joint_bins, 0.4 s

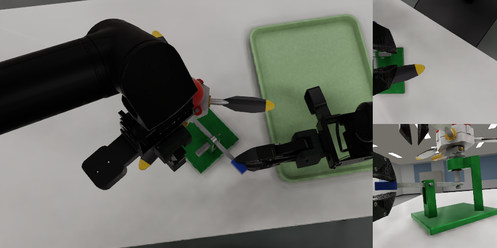R joints -62 -35 118 -54 -119 43 73, 356 -76 78, -10 99 -5, -9 -6 -99, 19. L joints 70 156 66 -98 -34 -70 -38, 359 72 207, -1 0 -100, 82 57 -1, 20. Camera 151 55 1082, 28 -3 -96, -10 -99 0

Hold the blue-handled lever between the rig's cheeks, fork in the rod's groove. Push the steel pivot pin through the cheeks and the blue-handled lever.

130 134 130 137 126 133 129 50 128 128 128 128 128 128 128 57
